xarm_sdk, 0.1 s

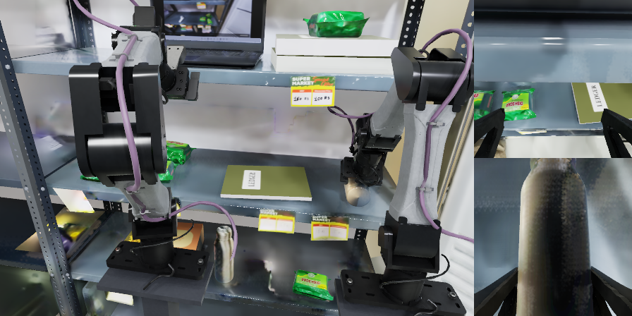R 412 -227 43, 57 -4 -82, -6 -100 0, 59. L 275 270 314, 84 -2 -55, -1 -100 2, 90. Camera -458 0 498, 90 14 -42, 16 -99 2
right.set_servo_cartesian([412.3, -226.7, 42.9, 179.7, -34.6, -3.2])
right.set_gripper_position(555)
left.set_servo_cartesian([275.2, 270.4, 314.5, 178.3, -56.7, 0.9])
left.set_gripper_position(850)

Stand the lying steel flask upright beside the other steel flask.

right.set_servo_cartesian([409.0, -227.2, 55.8, 179.7, -35.0, -3.2])
right.set_gripper_position(169)
left.set_servo_cartesian([272.1, 262.2, 306.7, 174.9, -57.0, 2.4])
